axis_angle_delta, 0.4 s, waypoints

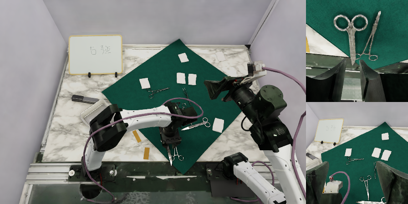R 248 -193 363, 91 40 -6, 37 -88 -28, 88. L 107 -40 55, -1 1 -100, 16 -99 -1, 27. Camera -172 45 946, 49 -1 -87, -1 -100 1

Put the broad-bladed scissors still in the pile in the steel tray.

right position: 0.0 0.0 0.0
left position: -0.1 0.2 -1.1; rotation: 0.92 0.26 0.29 1.2; gripper: 2.8
